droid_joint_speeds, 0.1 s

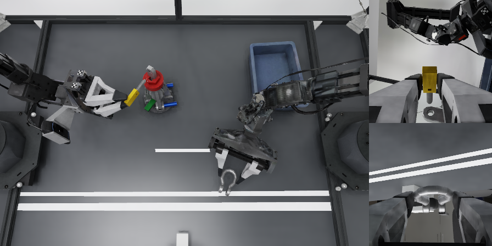R joints -15 13 40 64 52 53, -69 -118 58, -67 27 -70, -40 -92 2, 39. L joints 41 22 63 -128 101 -98, 82 123 176, -20 -95 24, -12 -22 -97, 15. Camera -130 -14 704, 29 1 -96, 0 -100 -1

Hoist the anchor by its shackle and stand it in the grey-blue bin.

[0.03, -0.06, -0.16, -0.23, 0.09, 0.01, 1.00, 0.00, 0.00, 0.00, 0.00, 0.00, 0.00, 1.00]
